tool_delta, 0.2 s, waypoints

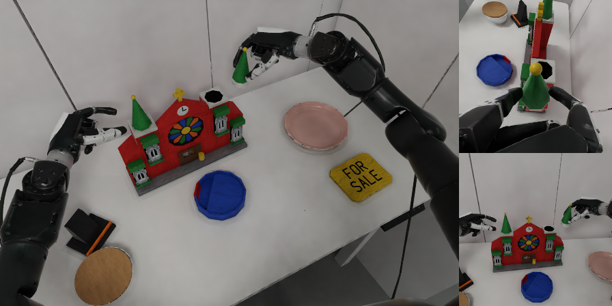R 30 525 647, -65 69 -33, -55 -11 83, 36, tips -9 121 178, -7 179 178, -9 118 108, -35 125 113, -59 129 105. L -262 550 505, 83 27 49, -51 -3 86, 50, tips 9 113 182, 9 186 180, 12 122 112, 39 125 116, 64 129 106. Camera 789, 0 80 60, 100 0 0

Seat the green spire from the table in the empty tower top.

R526518506498500501480t500500500i500500500 L500500500500500500507i500499500
